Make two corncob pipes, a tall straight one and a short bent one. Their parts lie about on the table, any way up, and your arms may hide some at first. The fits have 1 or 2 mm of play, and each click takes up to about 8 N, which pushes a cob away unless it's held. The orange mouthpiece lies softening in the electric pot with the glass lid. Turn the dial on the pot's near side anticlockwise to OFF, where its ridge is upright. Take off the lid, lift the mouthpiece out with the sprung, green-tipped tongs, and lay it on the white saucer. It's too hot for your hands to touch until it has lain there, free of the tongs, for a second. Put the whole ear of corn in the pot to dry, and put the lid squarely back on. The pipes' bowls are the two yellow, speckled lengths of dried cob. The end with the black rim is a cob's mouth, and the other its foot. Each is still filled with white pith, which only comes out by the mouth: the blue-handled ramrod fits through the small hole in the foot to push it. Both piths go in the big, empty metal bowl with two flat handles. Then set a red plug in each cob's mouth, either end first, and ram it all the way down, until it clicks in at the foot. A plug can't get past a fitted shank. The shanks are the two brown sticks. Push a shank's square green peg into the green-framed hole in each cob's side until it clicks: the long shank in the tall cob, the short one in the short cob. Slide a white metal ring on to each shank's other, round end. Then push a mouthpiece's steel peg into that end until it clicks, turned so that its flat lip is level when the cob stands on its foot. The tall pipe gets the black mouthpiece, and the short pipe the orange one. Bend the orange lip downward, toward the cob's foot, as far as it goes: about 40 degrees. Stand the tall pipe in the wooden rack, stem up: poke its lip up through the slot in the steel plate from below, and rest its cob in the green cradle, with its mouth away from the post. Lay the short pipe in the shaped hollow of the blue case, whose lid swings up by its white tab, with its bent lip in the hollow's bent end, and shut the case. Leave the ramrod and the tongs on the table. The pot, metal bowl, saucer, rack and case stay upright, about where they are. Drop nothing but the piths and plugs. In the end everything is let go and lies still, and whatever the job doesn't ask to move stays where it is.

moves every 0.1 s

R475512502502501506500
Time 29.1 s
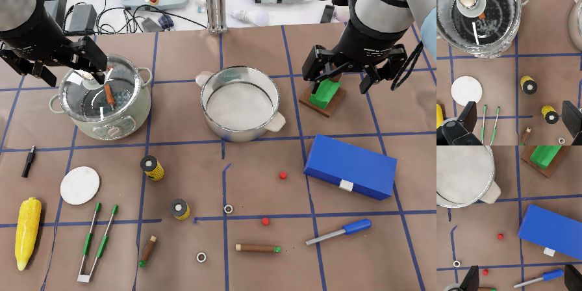C565 R551616329499600500600501498088 L430608332501600509600499502088

R450524504505501512500
R426535507507502517500
R411542508509502521500
R403546508510502523460
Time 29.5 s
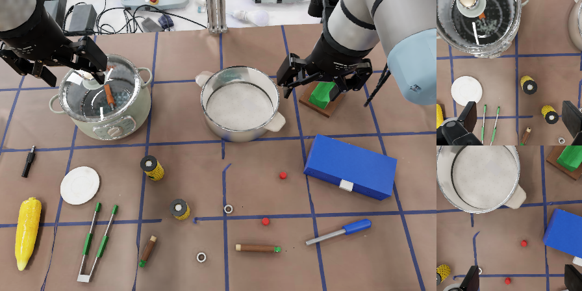C565 R536623331487599506599514497088 L430608332501600509600499502088

R399547508510502524460
R397548507510502524460
R396548507510502524490
R396548506510502524460
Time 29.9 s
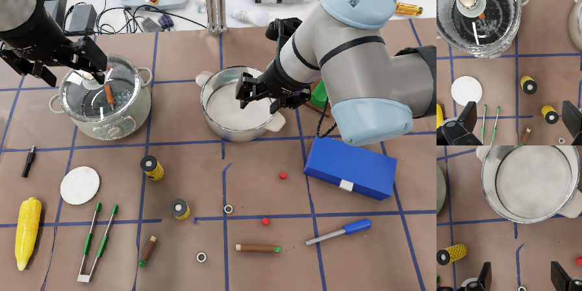C565 R515634333470594513595531497065 L430608332501600509600499502088

R396548506510502524460
R396548506510502524473
R397547506510502525475
R397547505510502525479
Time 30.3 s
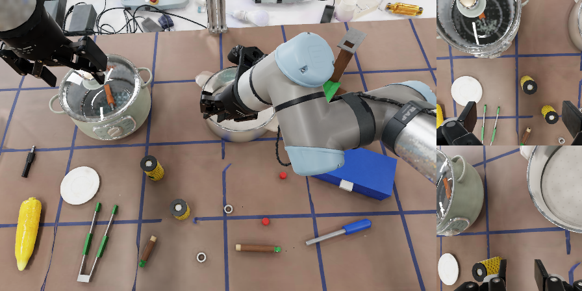C565 R487647335450584523586551499028 L430608332501600509600499502088

R397547505510502525491
R397547505510502525500
R397548504509502524500
R397548504509501524500
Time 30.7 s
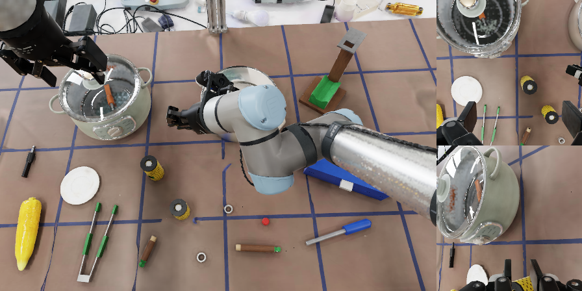C565 R462659338435570531573568502023 L430608332501600509600499502088

R397547505510501524500
R404544504509501523500
R411541504509501522500
R428533502507501518500
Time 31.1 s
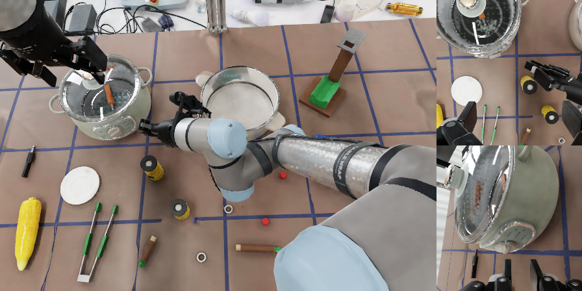C565 R438669339424553536559580507023 L430608332501600509600499502088

R444526501506501514500
R463517500504501509500
R478511500502501505500
R488506500
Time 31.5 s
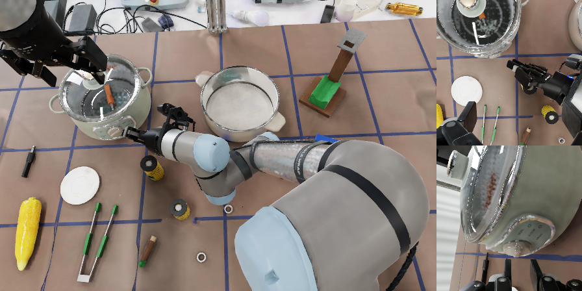C565 R428674340420545539552585510023 L430608332501600509600499502088

R494503500
R497501500
hold
hold
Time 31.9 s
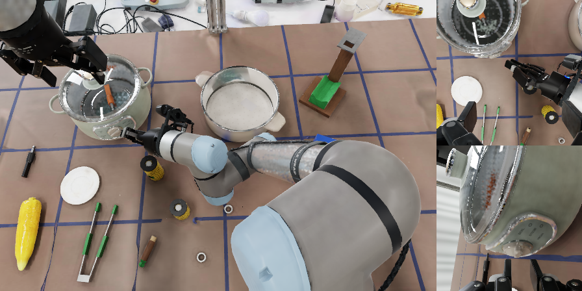C565 R427675340419544539551585510023 L429608332501600509600499502088

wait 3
R493504502 L490516518502500500500
R485508505 L480531536504500500500
R479512508 L470546553506501500482
R476514509 L464556564507501501482
R479513508 L461561569508501501483
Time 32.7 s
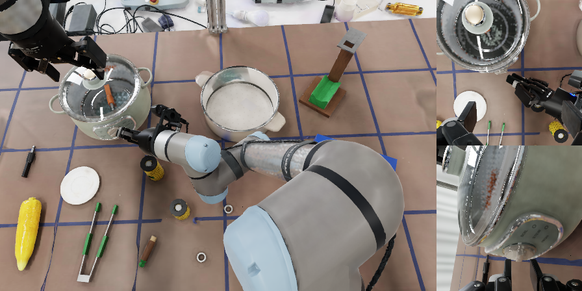C565 R423677341419544539551585510023 L425616341501599512600499501087

R483510507 L459563571508501501490
R487508506 L459564572508501501500
R490506505 L458565573508501500500
R493505503500500500489 L461561569507500500500
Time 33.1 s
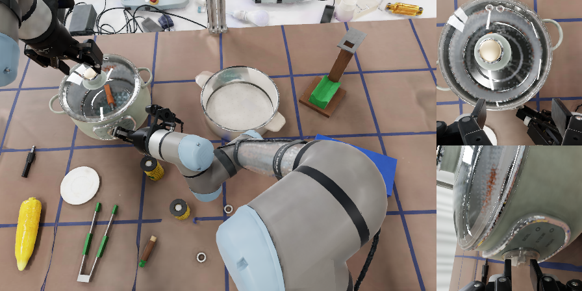C565 R419679343419544539551585510023 L414633361500598520600500500070

R495504502500500500489 L463557564507500500500
R497503501502500494489 L470546551506500500500
R498502501504499488490 L477535541505500500500
R499501501506498483494 L485523527503500500500
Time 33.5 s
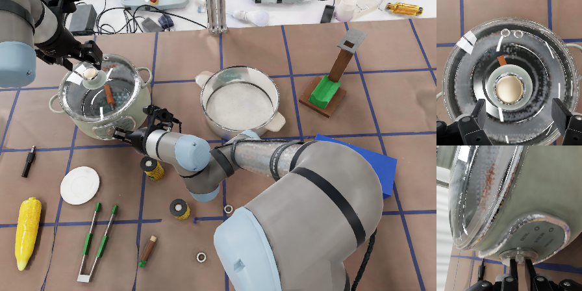C565 R418680343421547540555583511012 L406645374500597525600500500070

R500498501508498479500 L491513517
R500498500509497477500 L495507509
R501497500509497476500 L497503505
R501497500509497476500 L498501503
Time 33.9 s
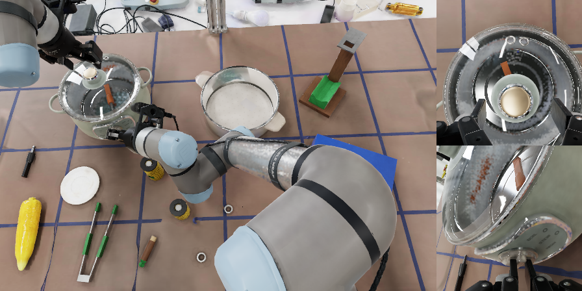C565 R418680343430558542569571518012 L405647377500597525600500501070

R500497500509497476500
R500497500509497476500
R500497500509497476500
R500497500510497475500
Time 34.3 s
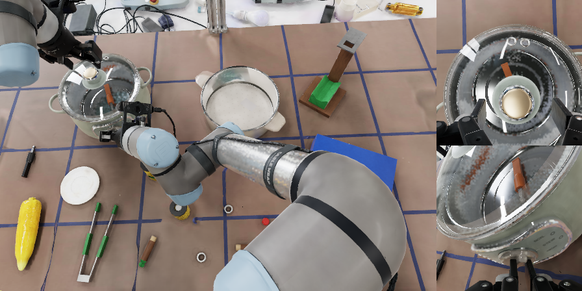C565 R418680343441567545581554524012 L404647377500597526600500500070

R500497500510497475500
R500497499510497475500
R500497499509497475500
R500497499509497476500
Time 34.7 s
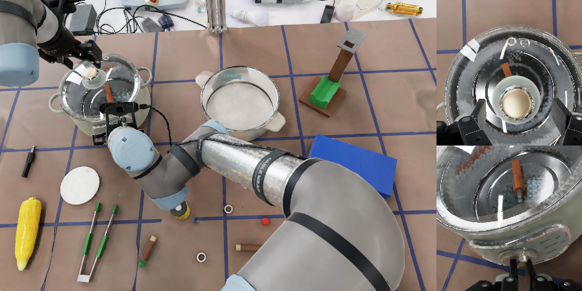C565 R418680343453574549588537529012 L404647377500597526600500500070

R500497499509497476500
R500497500509497476500
R500499500509497475500
R500500500509497475500
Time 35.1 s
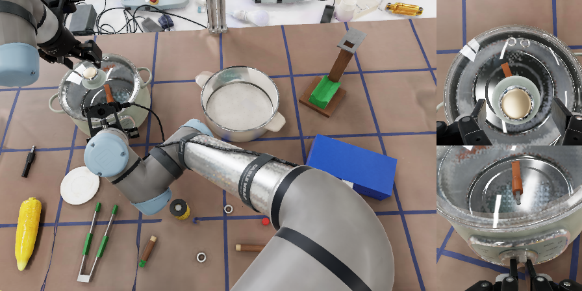C565 R418679343469578555593513534012 L404647377500597526600500500070

R500500499509497475500
R500500499507498481500
R500500499505499487500
R500500499503499493489
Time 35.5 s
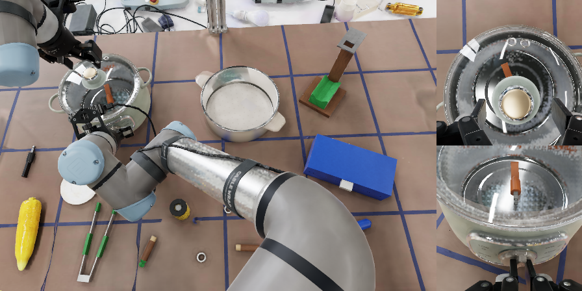C565 R417679343482579559593495535012 L404647377500597526600500500070

R500500500501499496489
R500501500500500498489
hold
hold
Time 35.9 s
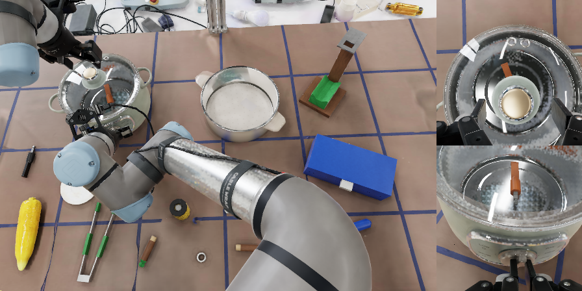C565 R417679343483579560593493536011 L404647377500597526600500500070

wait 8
R500501499
R499501499
hold
R498500499
R498500499
R498501499
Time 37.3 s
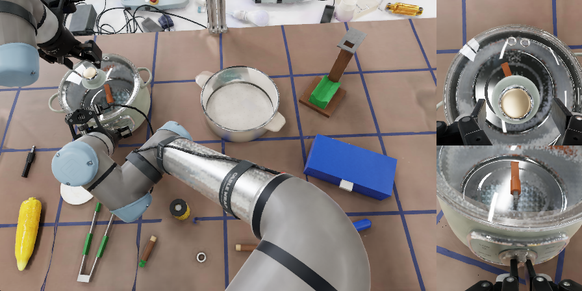C565 R417679343484579559593493535010 L404647377500597526600500501070

hold
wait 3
L500512500
L500523499
L500531499
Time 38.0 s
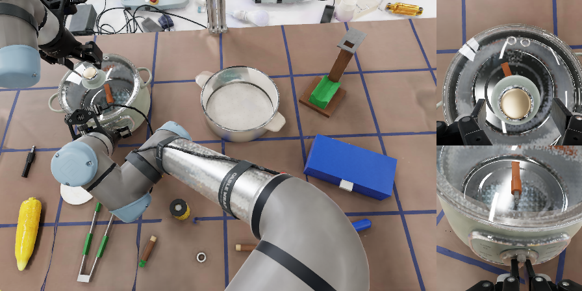C565 R417679343484579559593493535009 L404649377500597526600500500070

L500536499
L500531500
L500525500
L500517500500500500460
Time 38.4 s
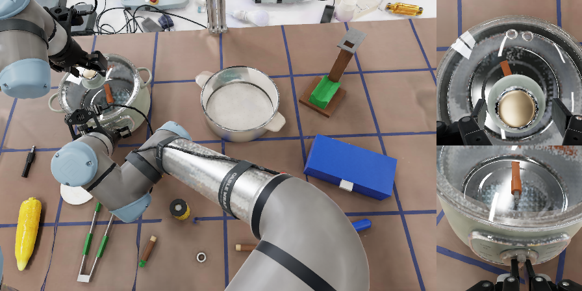C565 R417679343484579559593493535009 L404656377500597526600500500070

L500511500500500500460
L500507500500500500460
L500505500
L500503500500500500460
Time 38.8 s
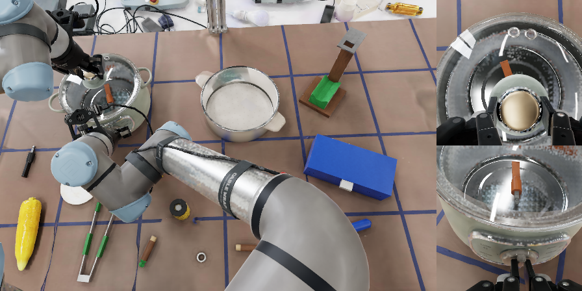C565 R417679343484579560593493535009 L404658377500596526600500501047

L501503500500500500460
L501503500500500500460
L501503499499500500460
L501503499
L501503499
L501503499
L501503499
L501503499
L501503499
L501503499
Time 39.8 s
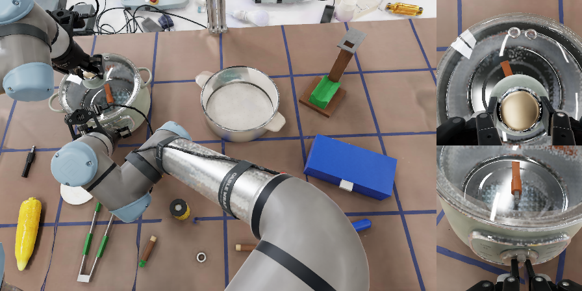C565 R417679343484579560593493535009 L404658377500596526600500501047

R501500499500499500514 L501487499
R501500499500499500513 L500471499
R501500499500499500513 L491451501500497500490
R501500499500500500513 L482433503501493500490
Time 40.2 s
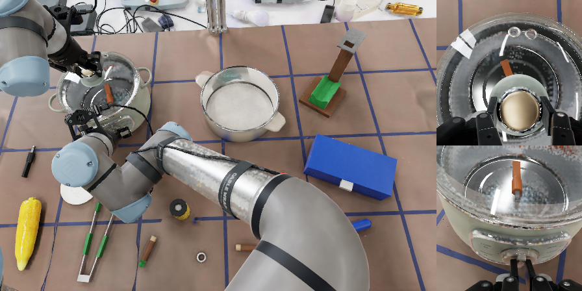C565 R417680343483579559593493536017 L404653377500597525600500501047

R504487490500500500512 L458436506501489501490
R506473481 L437445508501487501490
R510466478500487502540 L417462511501487501490
R514464478499474504540 L404475513500487501490
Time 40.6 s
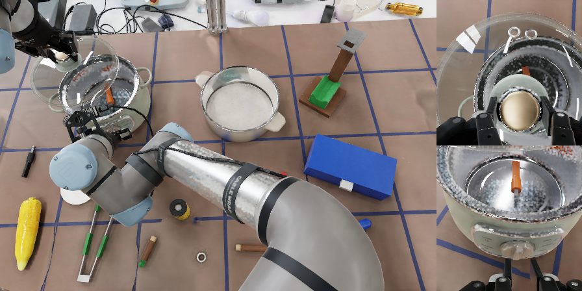C565 R418677340483579559593492536022 L394641378497597526600500509047

R517468482498458507540 L395485514500488500490
R520471487498447509540 L390493515500489500490
R521476489498440510533 L387496515500490500490
R522479490498436511518 L387498515500490500490
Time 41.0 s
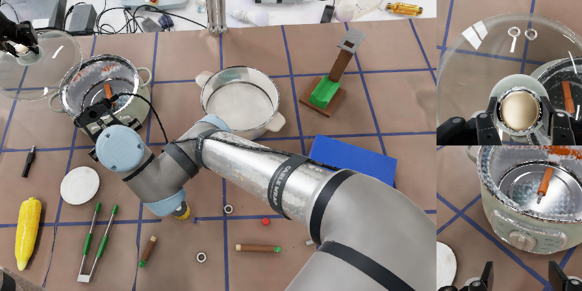C565 R422670335456579543570500572061 L365637382494597525598501520047

R523484491498434512500 L393507514500491500490
R524488491498433513500 L400515513500491500490
R526492491498432513500 L416533510500491500490
R527495491497432513500 L430549509500491501490
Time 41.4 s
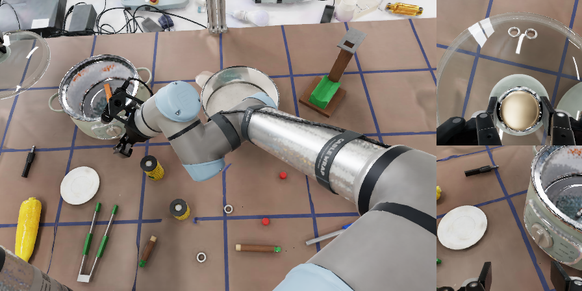C565 R428669333435575508520506598064 L341641385492597524596501528047

R527497492497433514500 L449569507501491501490
R527500492497433514500 L463585505501491501490
R528505492496432514500 L475597503500492500490
R529509492496430514500 L482603501500492500490
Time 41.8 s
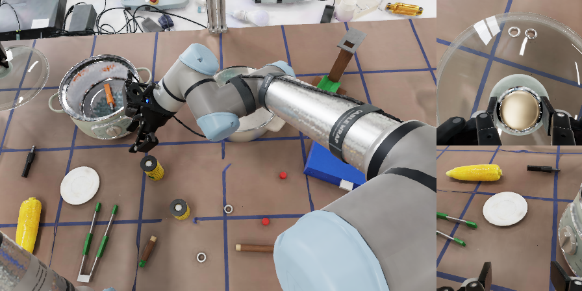C565 R434670331434570472469508595064 L331660387490597524594501535047

R531514491495427514500 L488594500500494500490
R533519490495424514500 L492584500500496500490
R533522489494425514500 L496566500
R534524488494426514500 L497551500
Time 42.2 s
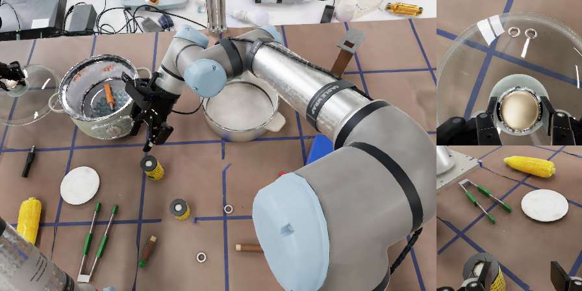C565 R438674331450565443430507571064 L329681387489597524592501538047

R532521487494435513500 L498536500
R528517486494444511500 L499525500
R522512487495459509500 L499516500
R515506490496474506500 L499510500
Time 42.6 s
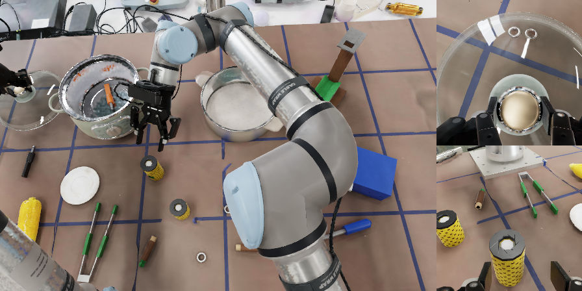C565 R444678329475559423405502532064 L329688387489597523592501538047

R509503493498486503500 L499506500500500500524
R505501496499493502500 L499503500500500500524
R502501498499497501500 L499502500500500500524
L499500500500500500524
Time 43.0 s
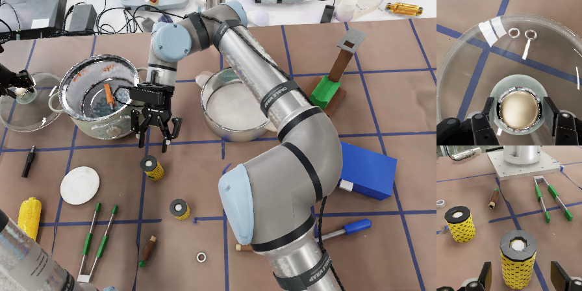C565 R446679328481558421403500524064 L329689387489597524592501539053

L500500499500500500517
hold
hold
hold
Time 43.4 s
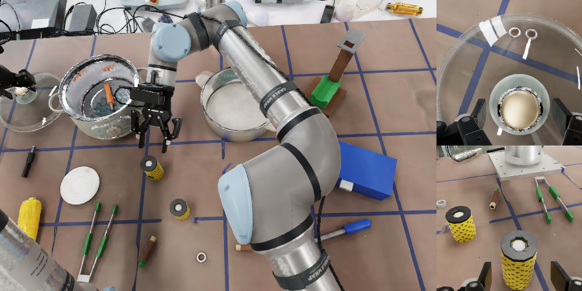C565 R446679328481557420403500523064 L329689387489597524592501539070

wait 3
L500498501
L500498501
R500498500
R500498500
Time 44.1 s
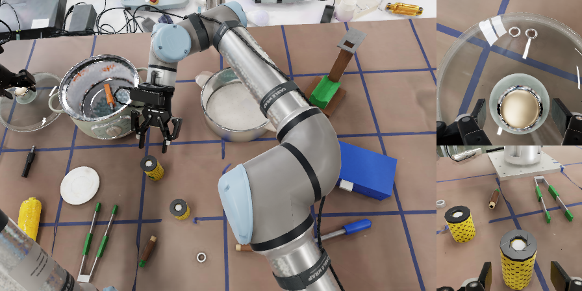C565 R446679328481557420403500524064 L329689387489597524592501539070

hold
hold
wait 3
R498507490500504500500 L500482499
R497514479500509500500 L500463498
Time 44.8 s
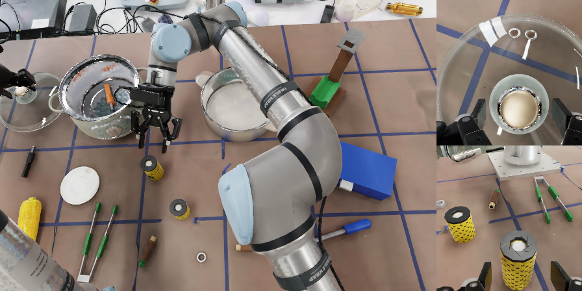C565 R446679327480557420403500524064 L329688387489597524592501539070

R494519473500510500500 L512462480498502500500
R493521469500509500500 L523467462497504500500
R494518473500506500500 L537480440494507499500
R495515477500503500500 L547493424493509499500
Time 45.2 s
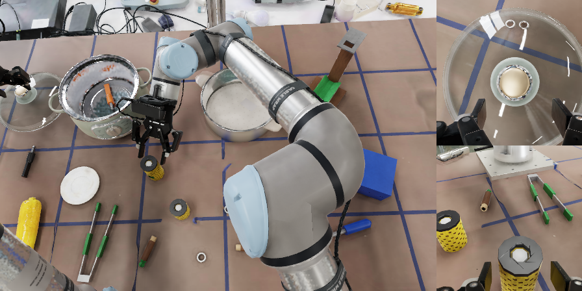C565 R444684321474557422405500531064 L333679379490597522593502536070

R496510485500501500460 L554500414492511499500
R497506490500501500460 L557505409491512499500
R498503495500500500460 L558507407491512499500
R499502497 L559508406491512499500
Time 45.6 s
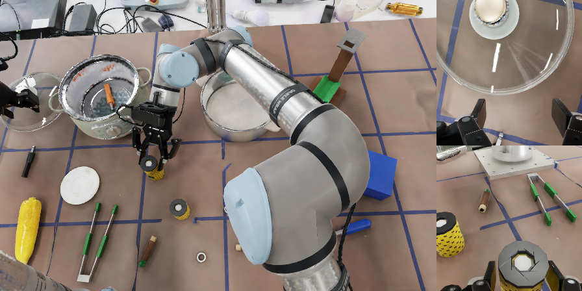C565 R444686318474557422405500532051 L347680358492598516596503527070

R499501499500500500460 L559508405491512498500
R500501499500500500460 L559508405491512498500
R500501499500500500460 L559508405491512498500
R500501499500500500460 L559508404491512498500
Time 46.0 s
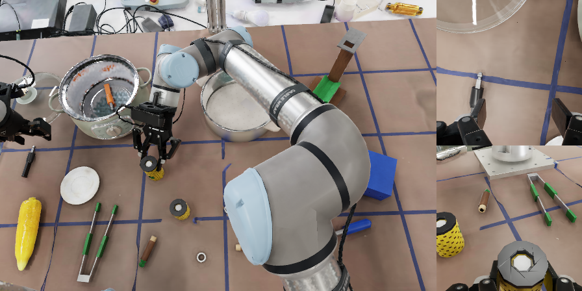C565 R444686318474557422405500532047 L359681339495599510598503518070

L560509404491512499500
L560509404491512499500
L560509404491512499500
L559509404491512499500
